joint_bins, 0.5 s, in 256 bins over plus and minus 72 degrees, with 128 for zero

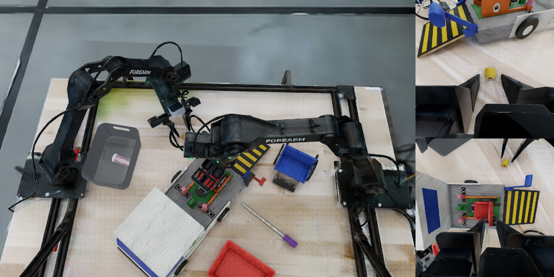R joints 3 122 115 -75 6 38, 6 -14 164, 10 14 -98, 80 -60 -1, 20. L joints 46 132 89 -57 44 105, 178 103 25, -60 -38 -70, -55 84 1, 37. Camera -309 -5 1013, 42 2 -91, 3 -100 -1

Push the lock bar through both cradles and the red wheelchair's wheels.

155 98 78 144 141 157 83 125 129 125 134 128 125 0
